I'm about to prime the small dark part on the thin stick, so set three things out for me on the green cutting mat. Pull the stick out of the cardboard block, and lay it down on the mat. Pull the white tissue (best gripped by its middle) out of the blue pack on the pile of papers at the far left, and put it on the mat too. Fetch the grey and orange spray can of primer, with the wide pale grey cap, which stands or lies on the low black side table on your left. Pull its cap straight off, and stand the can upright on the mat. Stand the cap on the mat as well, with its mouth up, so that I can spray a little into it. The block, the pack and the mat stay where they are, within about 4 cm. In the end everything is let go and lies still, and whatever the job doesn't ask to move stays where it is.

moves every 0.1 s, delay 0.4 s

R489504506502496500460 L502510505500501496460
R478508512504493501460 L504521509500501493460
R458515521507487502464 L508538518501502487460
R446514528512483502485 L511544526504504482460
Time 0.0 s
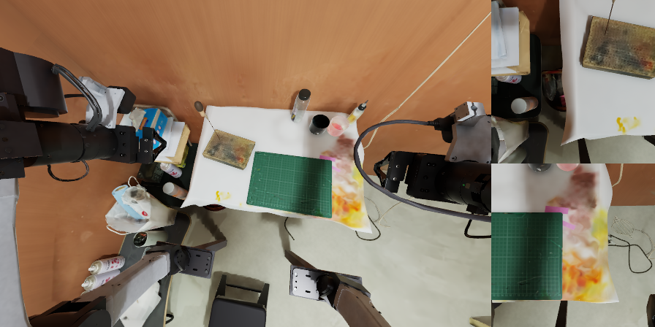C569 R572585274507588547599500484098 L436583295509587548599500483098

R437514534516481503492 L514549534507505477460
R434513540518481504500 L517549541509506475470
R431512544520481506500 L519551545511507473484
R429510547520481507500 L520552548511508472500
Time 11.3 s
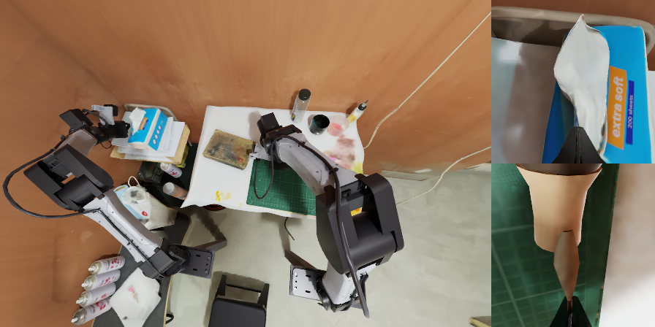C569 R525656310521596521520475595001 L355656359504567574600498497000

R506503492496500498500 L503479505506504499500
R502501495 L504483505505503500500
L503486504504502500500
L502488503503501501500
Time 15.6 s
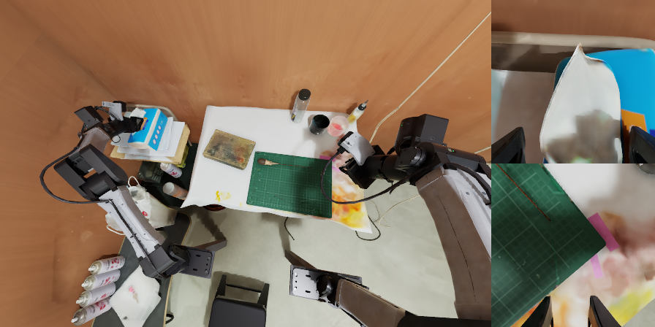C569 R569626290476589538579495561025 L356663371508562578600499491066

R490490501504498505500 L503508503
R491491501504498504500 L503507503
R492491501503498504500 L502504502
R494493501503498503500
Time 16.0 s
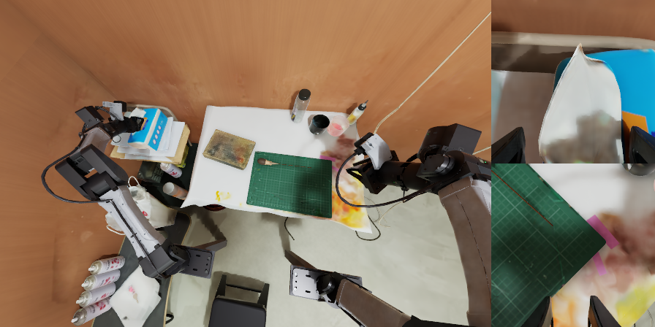C569 R569624289469585542581500559025 L356664371508562578600499491066

R496495501 L499497501
R498497501 L499498500
R500498501
hold
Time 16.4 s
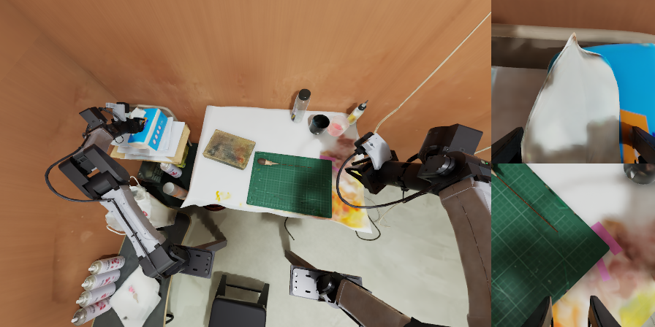C569 R568623289466583544580502560025 L357666372508562578600498491066

hold
hold
L499500499500501500460
L500500499500501499460
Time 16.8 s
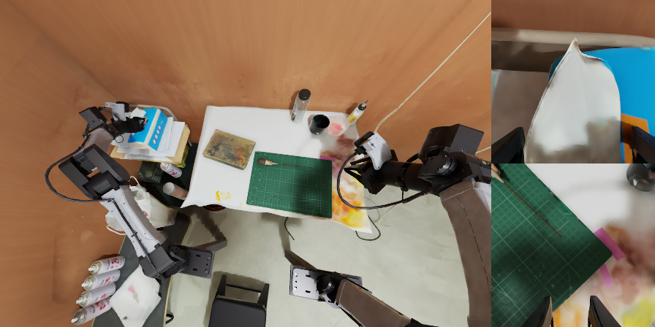C569 R567622289464582544579502561025 L357666372508562578600498491066

L500500499500501500460
L499502498499500500467
L499502499499500500467
L499501499499500500467
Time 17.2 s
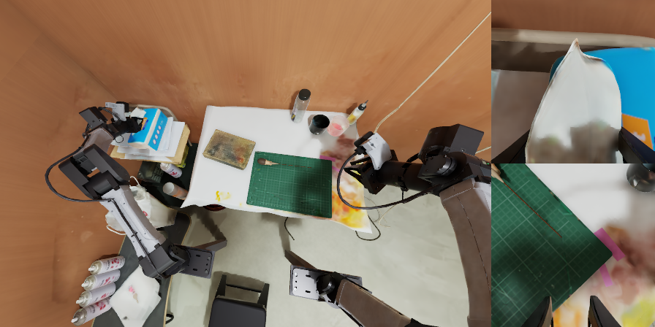C569 R567622289464582544579502561025 L358665373509561579600498490033

L499495499
L499489499
L500475497
L502462494
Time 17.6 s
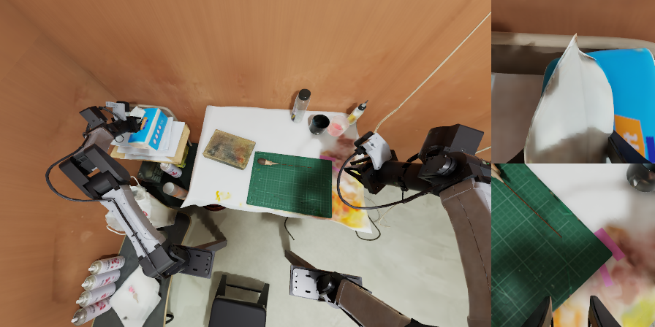C569 R567622289464582544579502561025 L358665373509561578599497490033

L503453492
L504446491
L503453493503500502490
L501466495
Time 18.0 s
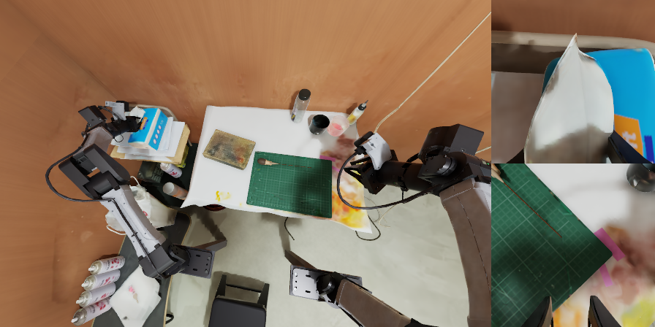C569 R567622289464582544579502561025 L358665372510563577599496491033

L501481496
L500487498
L499487498
L499485499
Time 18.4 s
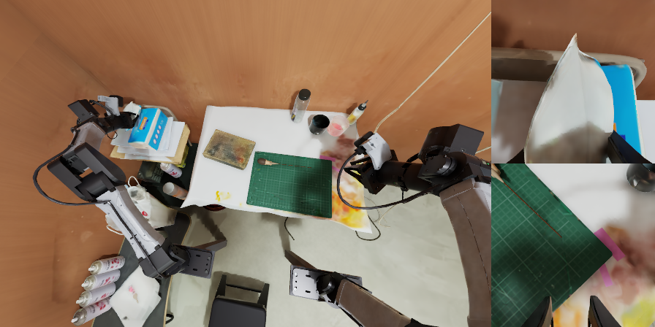C569 R567622289464582544579502561025 L359654371509562578600497491033

L499484499
L498484500
L498486501
L498492501
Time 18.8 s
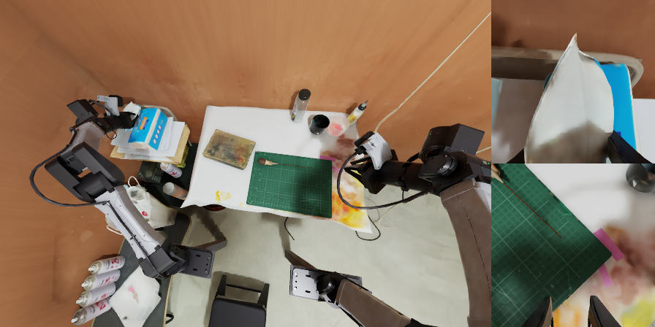C569 R567622289464582545579501561025 L360655370510563577599496491033

hold
L501502500
L501502501
L501503501
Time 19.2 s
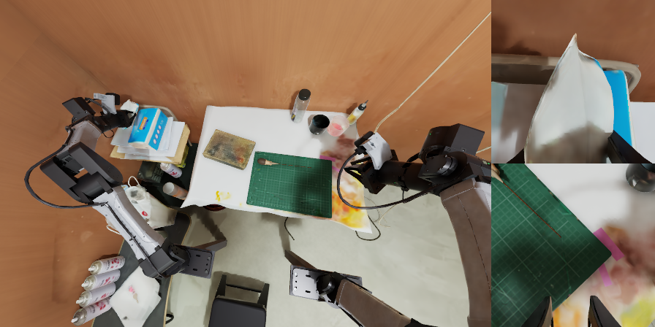C569 R567622289465582544579501561025 L359650370508562578600498491033

L501502500
L501502500
L501502501
L501502500
L501502500
L501502500
L513502494498499499490
L525502488497498499490
L545499477496495499490
L557487476497493501490
L568477476499491504490
L569472478501490505490
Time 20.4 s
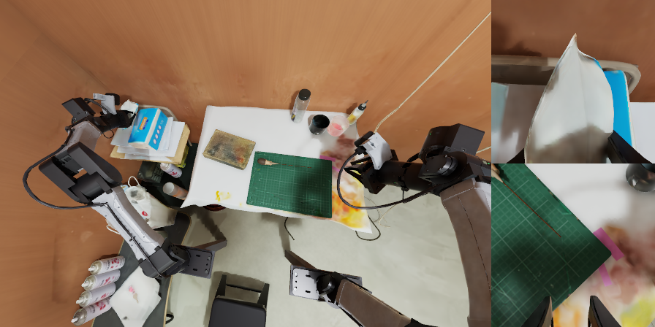C569 R567622289465582544579501561025 L361654367510564577599495491033

L567477474501489505490
L563482470500488504490
L562486467499488503490
L562486466499488503490
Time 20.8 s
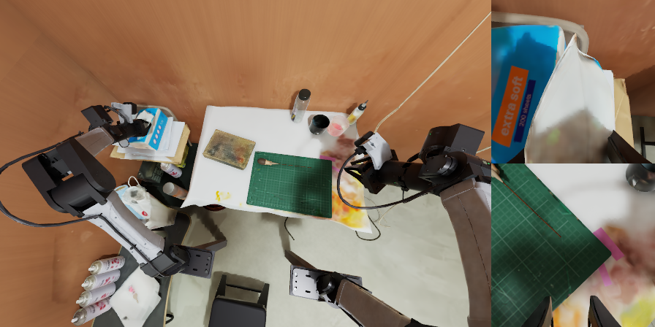C569 R567622289465582544579501561025 L385652355509569572600494494033

L563485465499490503490
L563485464500490503490
L562486463500492503490
L562488461500492503490
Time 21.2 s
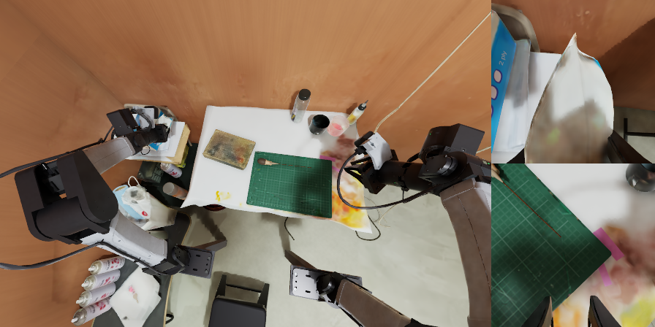C569 R567622289465582544579501561025 L410648343504571570600497498033

L561489460500494503490
L560491457499495503490
L559494455499496502490
L558496454499496503490
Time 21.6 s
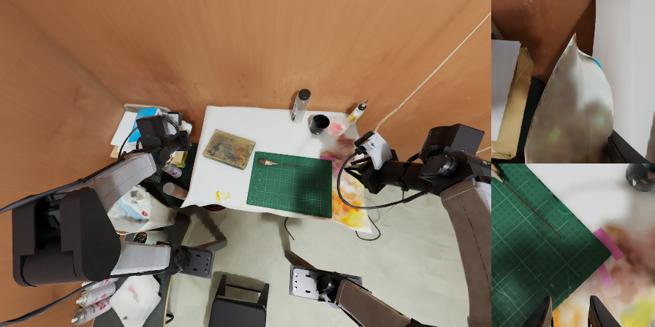C569 R567622289465582544579501561025 L433643333503571570600500497033

L557498454499497503490
L556500455500497503490
L555503456500497503490
L555504458501497503490
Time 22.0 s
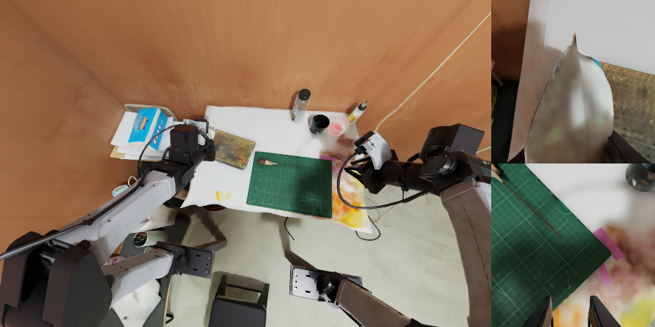C569 R567622289465582544579501561025 L462636319508568573599501489033

L557507462503495502490
L559509468504494501490
L560516472505492501490
L560519474505490500490
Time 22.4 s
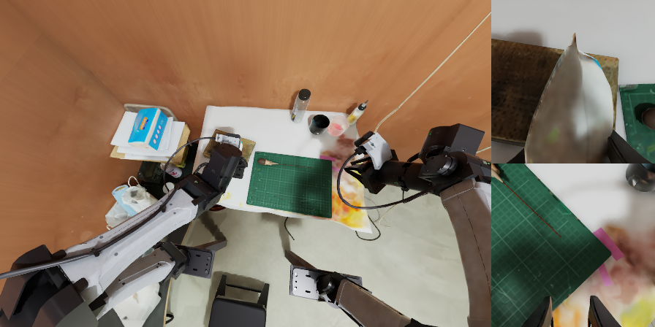C569 R567622289465582544579501561025 L487635303515568572598501478033

L557526478506488500490
L554532480506487499490
L535536487507487500490
L519538493507488500490
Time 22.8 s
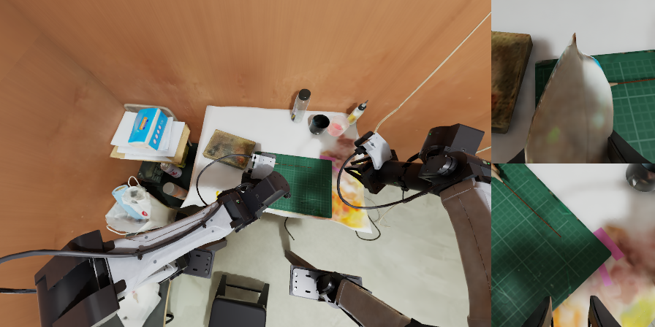C569 R567622289465582544579501561025 L509639293518567572597501474033

L501529500507489501490
L497520505506491500490
L497507506506493500490
L497502505506494500490
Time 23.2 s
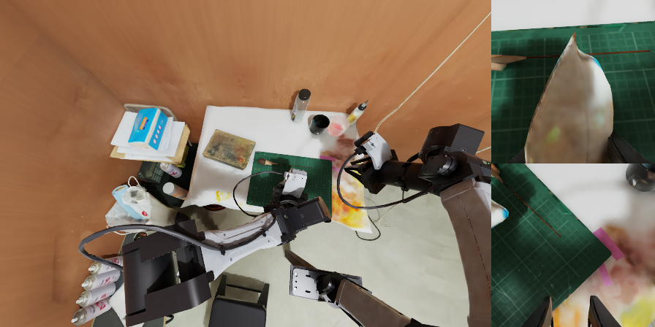C569 R567622289465582544579501561025 L529652284516566574598501478033

L496501504505495501490
L495502503505496502490
L494503503505496503490
L494504502504496504490
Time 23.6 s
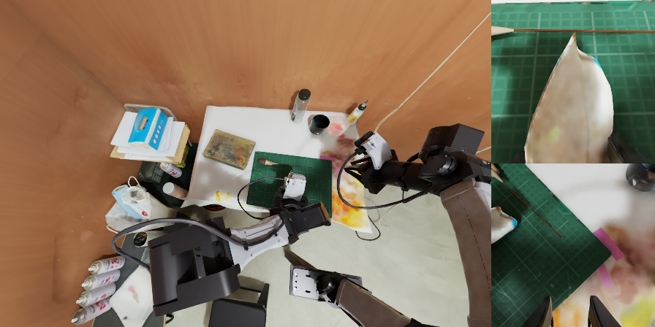C569 R567622289465582544579501561025 L529656284514564575598499483033

L494504501504497504490
L496502501502498503490
L497499500
L497499500
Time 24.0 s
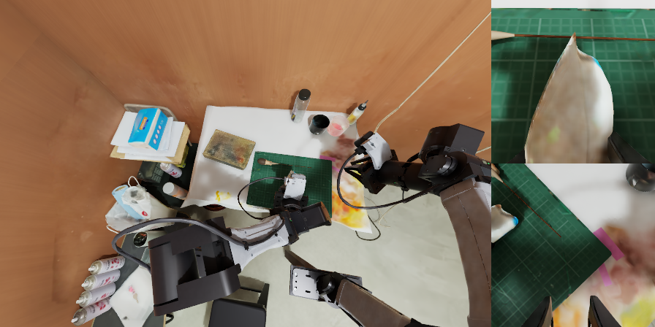C569 R567622289465582544579501561025 L529657285513563577599499484033

L498500500
hold
hold
hold
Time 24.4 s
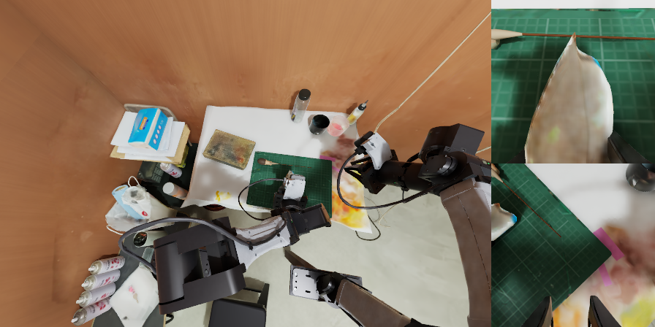C569 R567622289465582544579501561025 L528657285510561579599501486033

hold
L501500500500500500540
L501500500500500500540
L501500500500500500540
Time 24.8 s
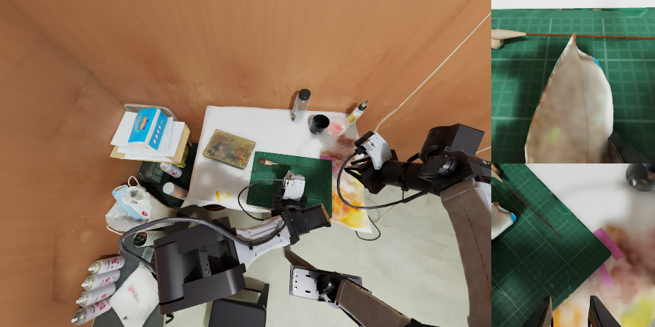C569 R567622289465582544579501561025 L528657285509561579599502486033

L500500500500500500528
L500501500500500500523
L500501500500500500510
hold
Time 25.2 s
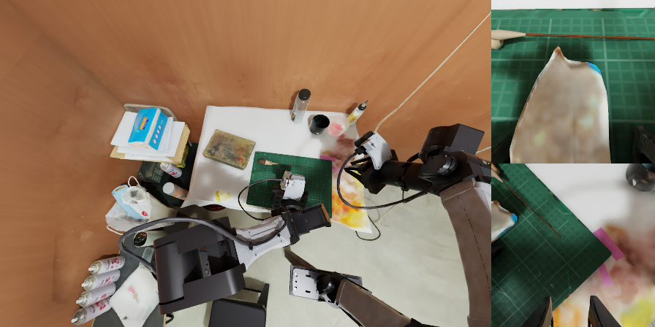C569 R567622289465582544579501561025 L528657285509561579599502486075

hold
hold
L499487496500501500500
L498474493499502500500
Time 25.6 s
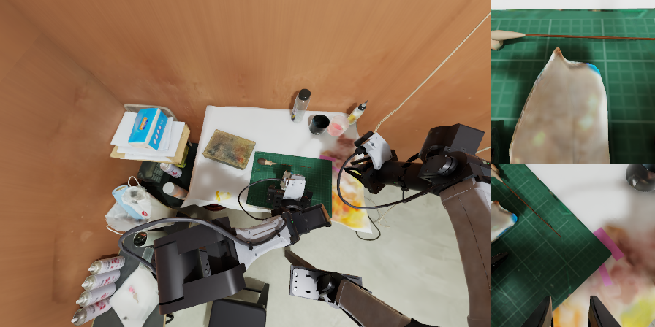C569 R567622289465582544579501561025 L528657285509561579599502486097

L480461491494505501500
L464447491488508499500
L439454493483508499500
L421472496478507501500
L412494496476505503500
L412506492474505503500
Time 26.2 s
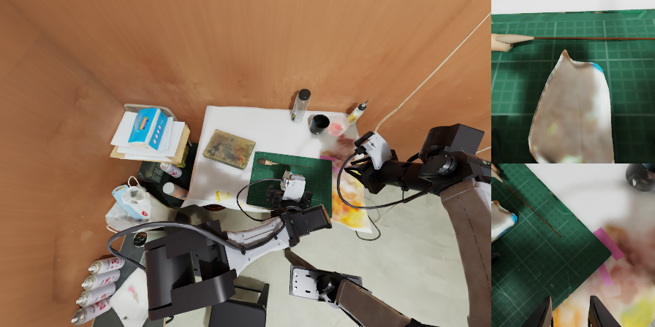C569 R567622289465582544579501561025 L525648283512564576599502483097

L415510489476504501500
L417510488477502498500
L419511487479500496500
L422513487481497495500
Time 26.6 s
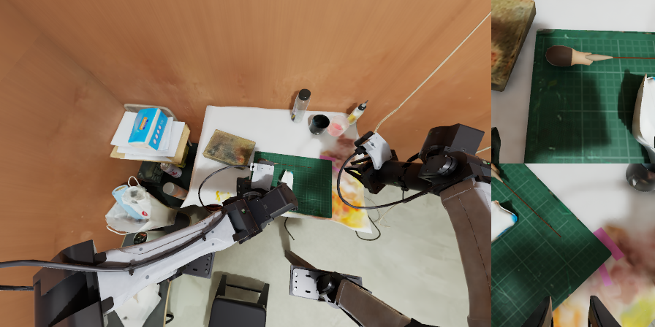C569 R567622289465582544579501561025 L498638286513576564599495486097

L425515487483495494500
L427517487485494492500
L430519488489493490500
L432520490492492489500
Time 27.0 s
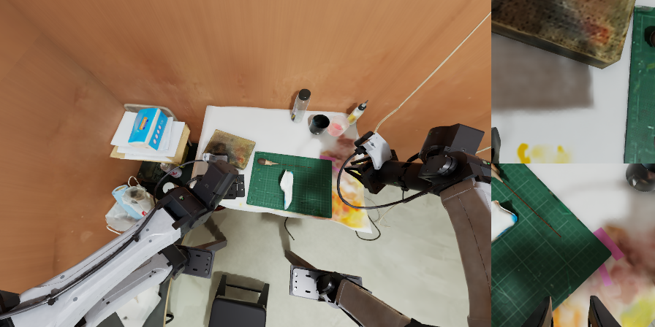C569 R567622289465582544579501561025 L467638287509586550599489500097

L437525492498494489500
L439528497502496489500
L443537499508500490500
L444540505515503492500
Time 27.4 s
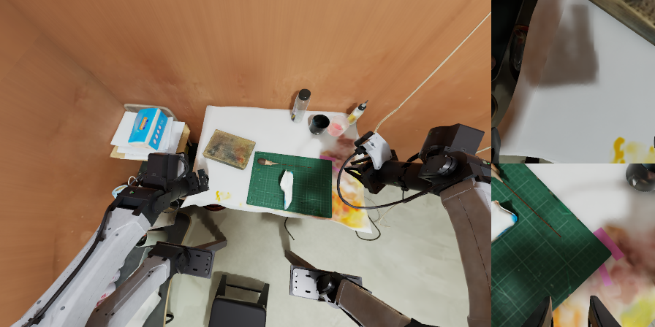C569 R567622289465582544579501561025 L438643285505592540596484524097

L448546509522507497500
L450548513527510503500
L454552515530513509500
L454552517533515515500
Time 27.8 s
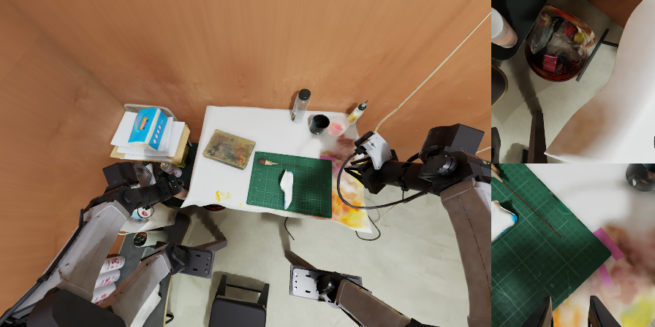C569 R567622289465582544579501561025 L415657280509593537588475541097

L456553518534515520500
L458552518535515525500
L461551517535515529500
L459550517534515533500
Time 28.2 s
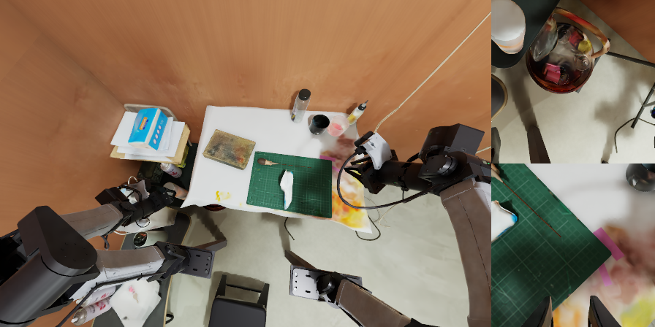C569 R567622289465582544579501561025 L402680277513587548586466538097

L461544516532514534500
L467539513529514534500
L477525511524512529500
L486515509520511523500
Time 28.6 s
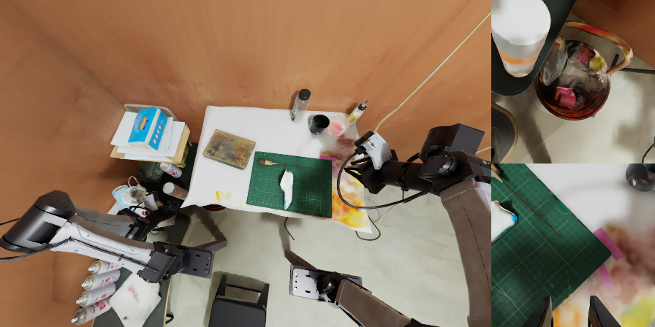C569 R567622289465582544579501561025 L395707275508576564592469525097

L493499509515509516500
L497489508512508511500
L501485507509506506500
L504486505508505504500
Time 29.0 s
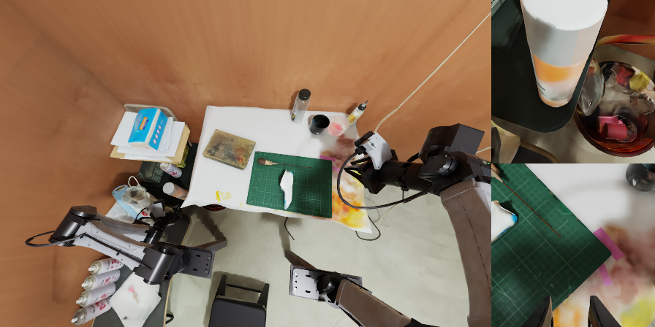C569 R567622289465582544579501561025 L386725276495564577598490515097

L505488504507504502500
L506489503506504501500
L507491502505504500500
L506494502504503499500
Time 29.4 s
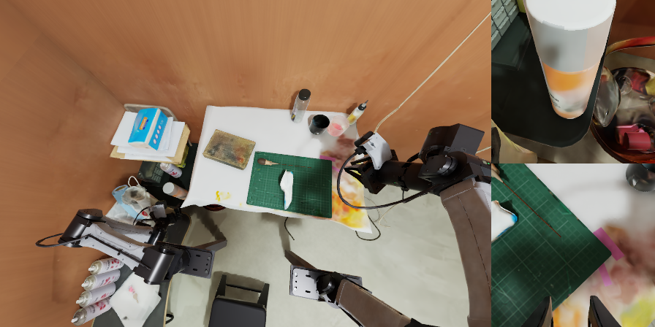C569 R567622289465582544579501561025 L384725277492560580599497512097

L504496502503502500500
L501497501
hold
hold
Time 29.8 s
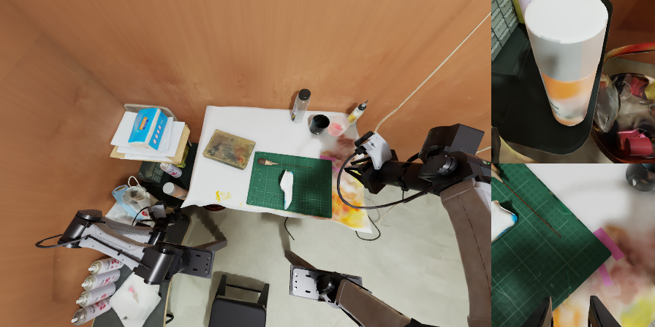C569 R567622289465582544579501561025 L385723278494556583600498508097

hold
hold
L495508509
L490515520500501500500
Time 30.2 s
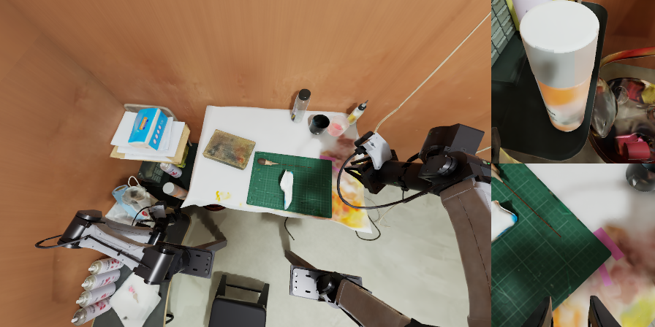C569 R567622289465582544579501561025 L385722278495554584600498507097

L486527536500502501500
L487536548
L492537547498499498500
L494534540497496496500
L495525525497494496500
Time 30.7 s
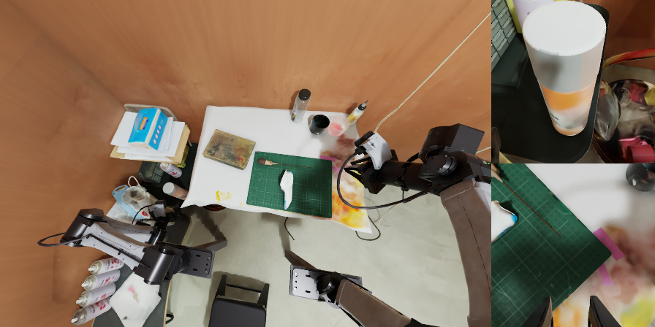C569 R567622289465582544579501561025 L383725283496552585600501505097

L494519516497493497500
L495512508497494497500
L496508503497495498500
L497505502498496499500
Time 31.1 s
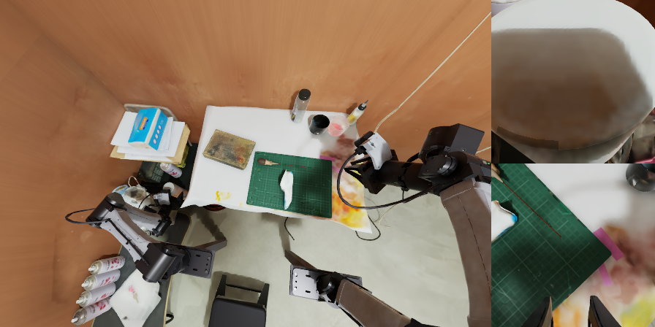C569 R567622289465582544579501561025 L382734296499552586600502500097

L497505501498497499500
L497505501498497499500
L498505501498497500500
L499504501
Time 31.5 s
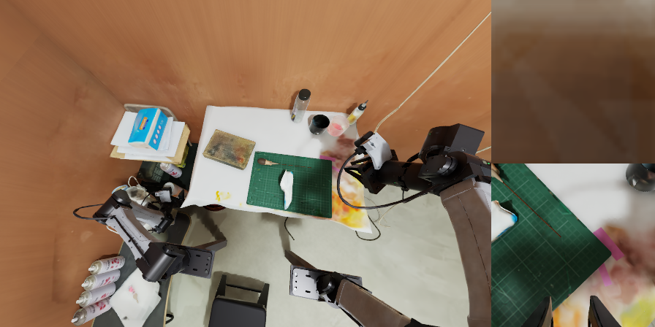C569 R567622289465582544579501561025 L381737299498553585600499503097

L500503500
hold
hold
hold
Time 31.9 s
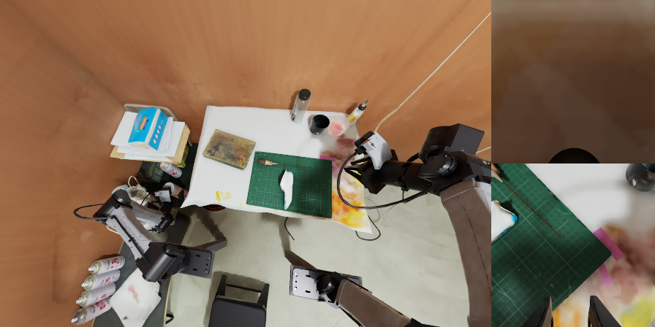C569 R567622289465582544579501561025 L380738299497554584600499505097

hold
hold
L500499500501501500460
L500499500500501500460
